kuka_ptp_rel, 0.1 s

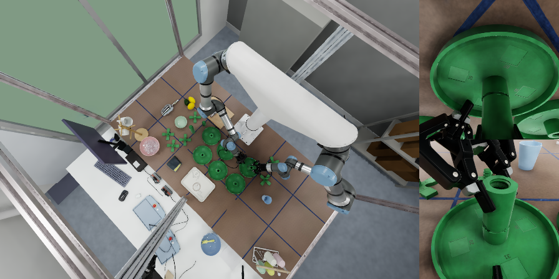R joints 14 -36 53 -14 103 0, 298 210 20, 1 75 -67, 100 -1 0, 0. L joints -8 -80 -110 -158 -69 146, 300 283 89, 47 -47 -75, 71 70 1, 41. Camera 554 -51 1503, -13 -12 -98, -67 74 0

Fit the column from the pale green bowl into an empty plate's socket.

R: PTP_REL {A1 -0.04, A2 -0.10, A3 0.15, A4 -0.05, A5 -0.04, A6 0.00}
R: GRIP(0.3)
L: GRIP(0.4)
